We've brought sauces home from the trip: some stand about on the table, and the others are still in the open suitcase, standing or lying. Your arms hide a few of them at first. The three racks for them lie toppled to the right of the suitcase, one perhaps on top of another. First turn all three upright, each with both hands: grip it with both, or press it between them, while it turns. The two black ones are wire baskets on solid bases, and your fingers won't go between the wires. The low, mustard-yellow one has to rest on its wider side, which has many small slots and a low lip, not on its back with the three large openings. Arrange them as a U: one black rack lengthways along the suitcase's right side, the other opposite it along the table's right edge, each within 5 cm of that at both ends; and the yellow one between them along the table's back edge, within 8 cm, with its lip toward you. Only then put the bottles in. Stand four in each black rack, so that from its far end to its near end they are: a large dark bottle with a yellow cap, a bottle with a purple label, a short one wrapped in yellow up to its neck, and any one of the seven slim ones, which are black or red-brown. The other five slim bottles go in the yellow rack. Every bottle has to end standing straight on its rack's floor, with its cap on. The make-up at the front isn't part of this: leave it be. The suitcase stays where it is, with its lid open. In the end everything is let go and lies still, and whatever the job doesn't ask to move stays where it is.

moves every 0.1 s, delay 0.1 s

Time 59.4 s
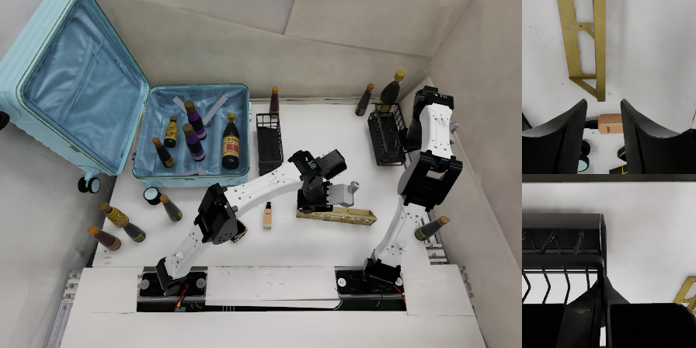C560 R624710389526597497497498400002 L535714342529596497492499400036

R499502499
hold
R500513494499499499499 L500499500499501499500
R500524488499499497499 L500498500
R501526489500499497499 L500498500
R504520497502499496499 L499498500
R508508509505499495499 L499498501
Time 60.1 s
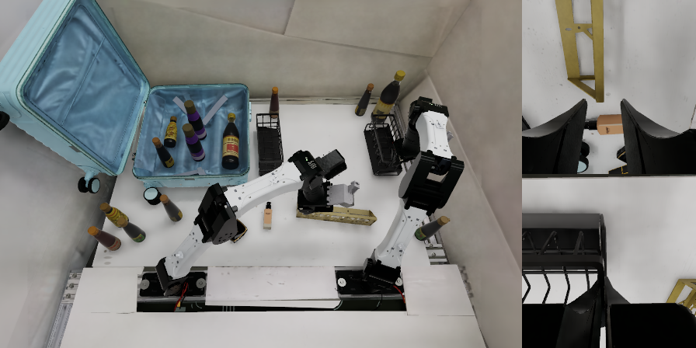C560 R622717383525597493497494400002 L536714342530595496492498400036

R507506508503499496499 L499498501
R506503506502499497499 L499498501
R505501504501499497499 L499498501
R505501502 L499498502
R504501502 L499498501
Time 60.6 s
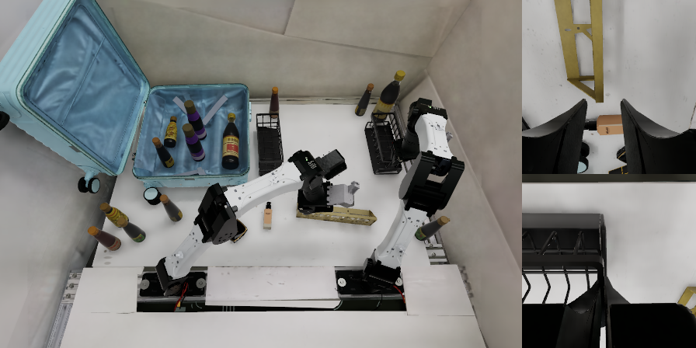C560 R623719385526596497497497400002 L536714342530595495492498400036

R504501502500500498535 L499498501
R503501501500500498535
R501501499499500499529
R500504495496500500500
R498507493495500501500
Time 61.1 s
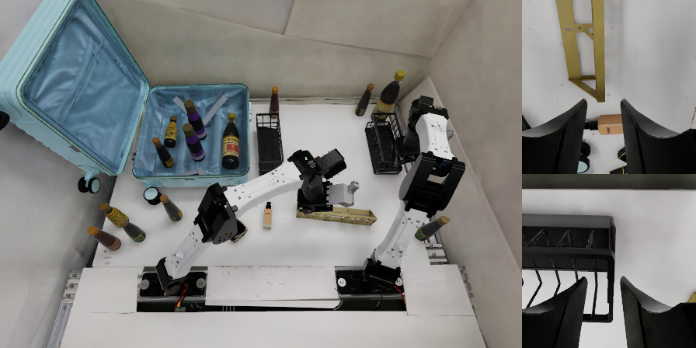C560 R624717387529596501498502400036 L536714342530595496491498400036

R498507493495500501500
R498507493495500501500
R498507494496500501500
R498507496497500501500
R497494498
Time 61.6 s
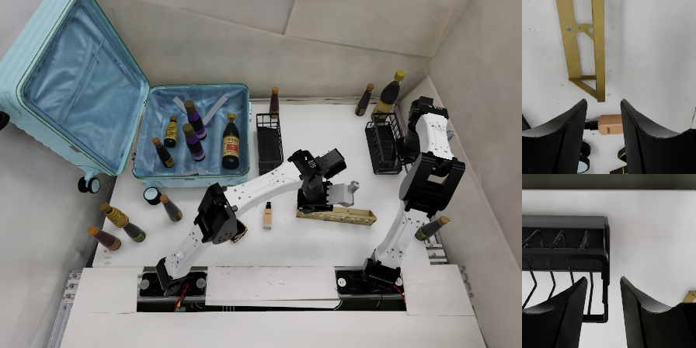C560 R624717386530596499497500400036 L536714342530595496491498400036

R495482498
R494464499
R492452498499499501500
R488461490497492502500
R482476480494484504500
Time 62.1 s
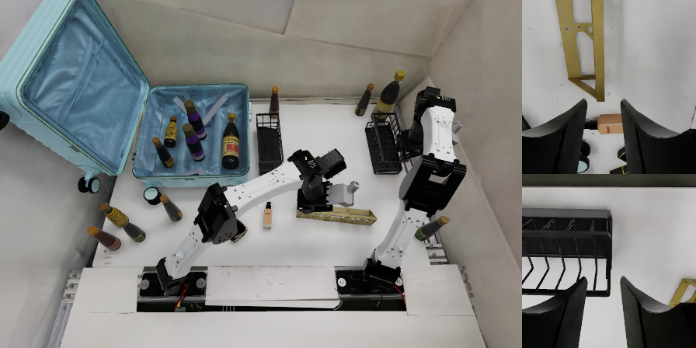C560 R625705387530595501498502400036 L535714342530595495491498400036

R473495465490470505500
R468497459491460507500
R464494457495452508500
R465490464500448509500
R466502468501446509500
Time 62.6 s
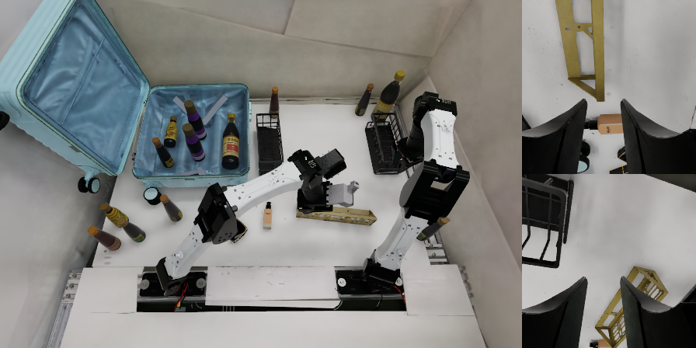C560 R617704373525597496531488406036 L535714342530595495491498400036

R466513469501445510500
R467528471500445510500
R468534473501446510500
R473531482503453509500
R477526488505460508500
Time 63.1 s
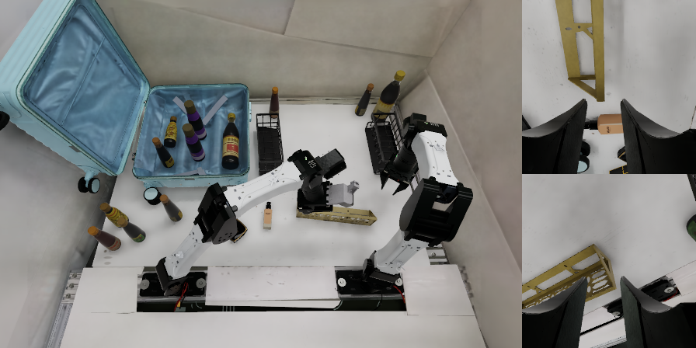C560 R606712356514599499580488441036 L535714342530595495491498400036

R481520495506467507500
R483519494506471507500
R483517495505474506500
R483517494504476506500
R486511500505482505500
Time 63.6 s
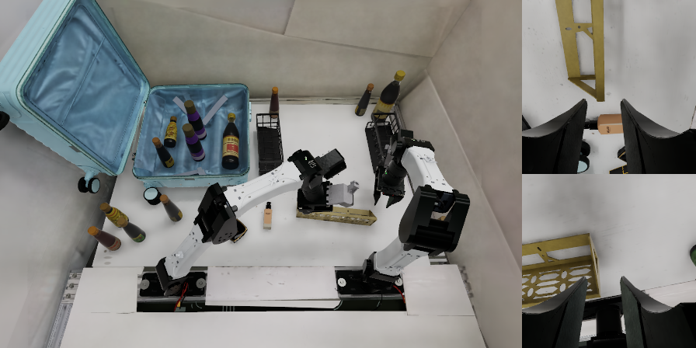C560 R601721350508600501596492473036 L535714342530595495491498400036

R489506504505488505500
R491501507506493505500
R492500506506496504500
R491500505505497504500
R492500504504498504500
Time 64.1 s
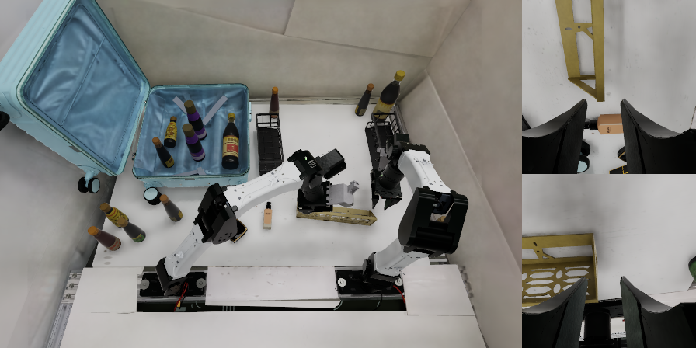C560 R599723349506600502598494484036 L535714342530595495491498400036

R492500504503498504500
R494501503502498503500
R496501501
hold
hold
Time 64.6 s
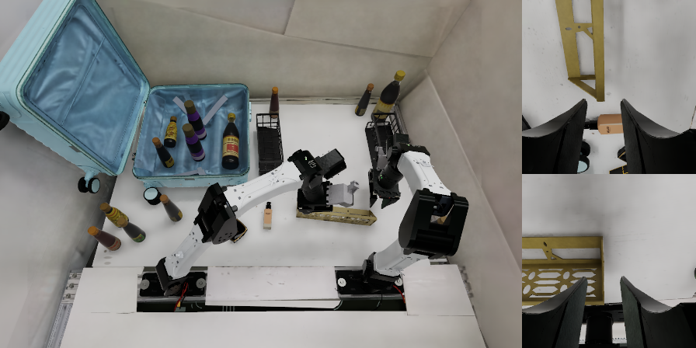C560 R597723350502600506599498486036 L535714342530595495491498400036

hold
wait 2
R500510495 L501509500
R499520491 L503519500
R499528487 L504528500
R499530489 L505536500
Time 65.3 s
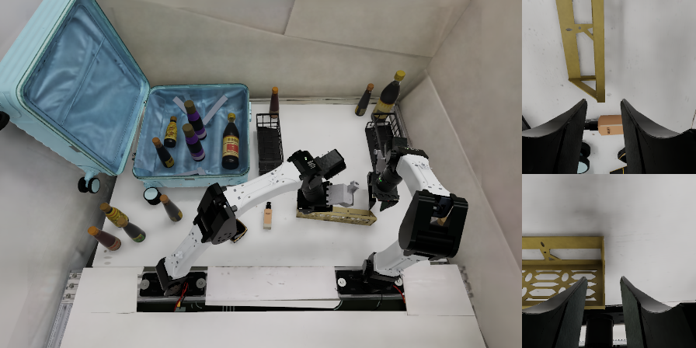C560 R597726348502600504599499486036 L535715342530595496491498400036

R501526495 L507536500
R501522498503501498500 L508532500
R502513503504501498500 L507525500
R503506504503501498500 L505520499
R503501506503500499500 L503516498
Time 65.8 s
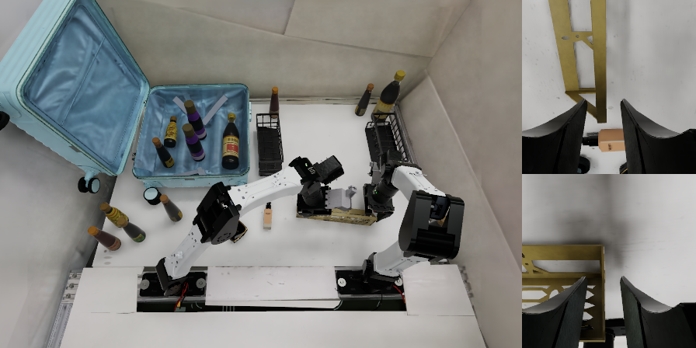C560 R596735343502600504599499486036 L536722343531595496491499400036

R502500504 L502516497
R502500502 L500516496
R502500501 L500516496
R502500500500501499464 L499515496498500502464
R502500500500501499464 L500511498498500502464
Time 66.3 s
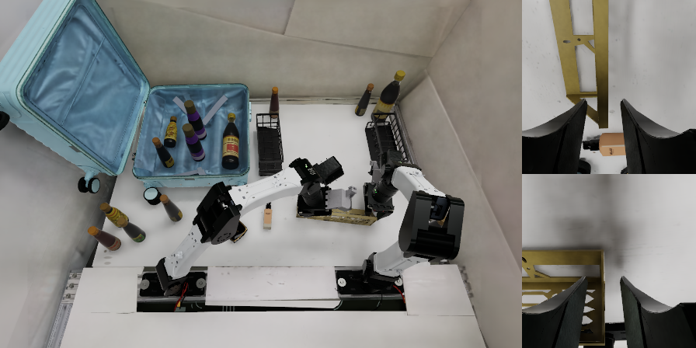C560 R596736345502600506599499486030 L537723343532595496491499400030

R501500500500501499477 L500509499499499502477
L499509498499500502491
L499508499499500502491
L499508499499500502491
L499508499
L499508499
L499508499
L499508499
R500487500 L499495499
R500474500 L499482499
R499463500 L498471499
R498455502 L497461498
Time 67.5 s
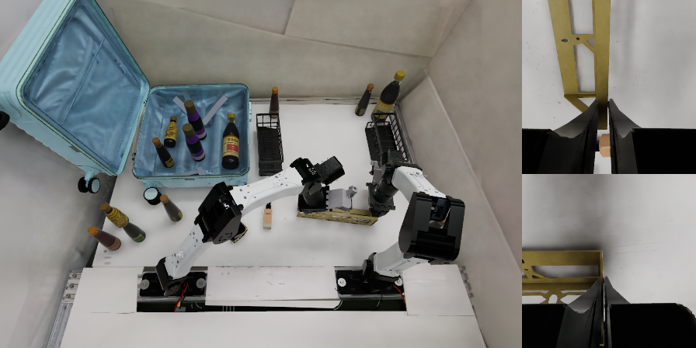C560 R597733344505600506599496486002 L538722343531595496492499400010

R496466501 L496469497
R495479499499500504499 L495481496
R495491498498500504499 L495492496
R495494499498500504499 L495495496
R495494500499500504499 L495495496
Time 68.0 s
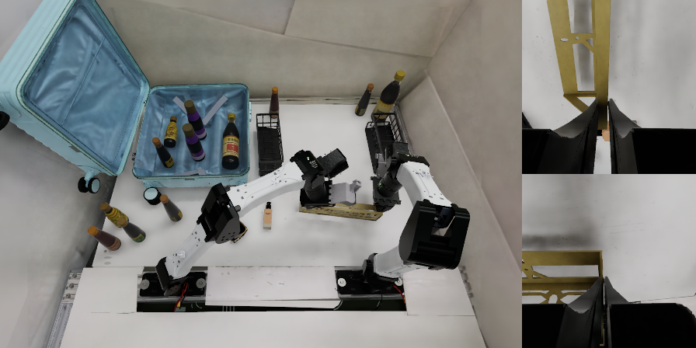C560 R598725345506600507599495486002 L538715344531595497492499400010

R495494501499500504499 L495495497
R496495502500500503499 L496496498
R496496502500500503499 L497498498
R496492514506499503499 L497493508505499501491
R496486528512498503499 L498487517511498500491
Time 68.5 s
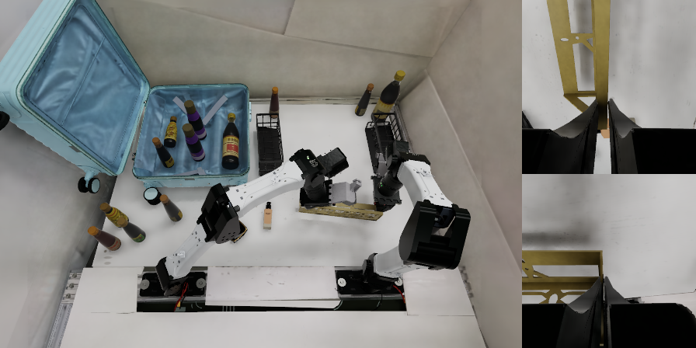C560 R597723345506600506599495486002 L538713343531595496492499400010

R496474548521497502499 L498476533520497500491
R495466563529496502499 L498469545528496500491
R494460575535495502499 L497463554533495500491
R494456580538495502499 L496461559536495501491
R494452583540495502499 L497458562538495500491
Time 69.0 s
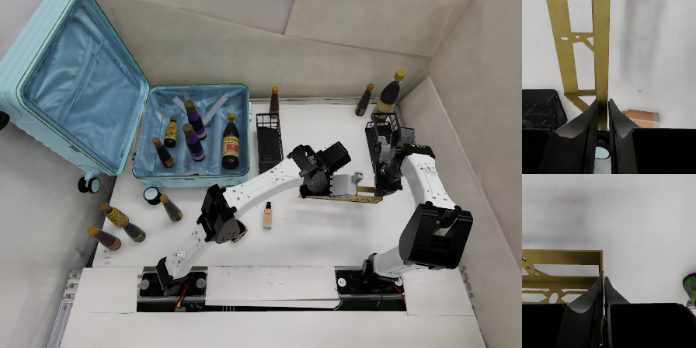C560 R597714359504596526599499489002 L537706354531593518496521402010

R494447586542495502499 L498455564539495500491
R493443588543494502499 L498454565540495499491
R492440590544494502499 L498451565540496499491
R490437591545493502499 L498450567540496499491
R489436591545493502499 L497450568540495499491
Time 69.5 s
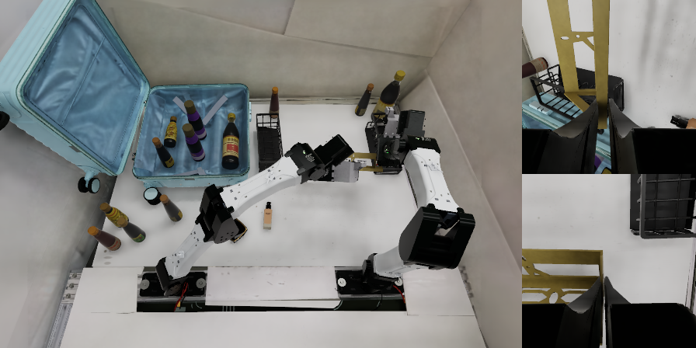C560 R597699383502579561600502494002 L538694372529579555501557418010

R489436591545493502499 L498451568541495499491
R488432590546493502499 L498450568541495499491
R488439586545493502499 L497456567541495499491
R488445582545493503499 L498463564540495499491
R489466575543493502499 L499485560538496498491
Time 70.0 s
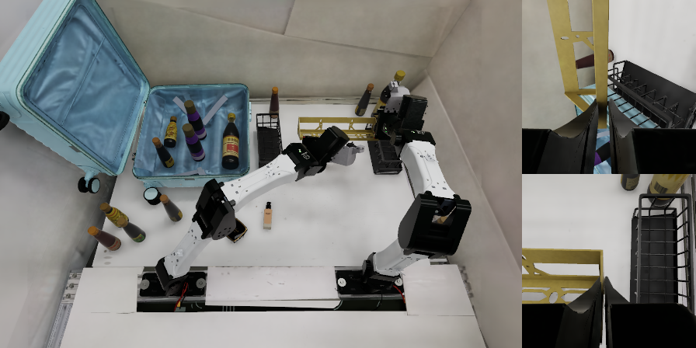C560 R596686409497550587600503501002 L538686394525551583504585447010

R490484569541494502499 L500502556536496498491
R492504561539495501499 L502523552534496498491
R494517556538496501499 L504536550533497497491
R493513545534497501499 L502530541530497497491
R492501535532497500499 L500518532527498497491
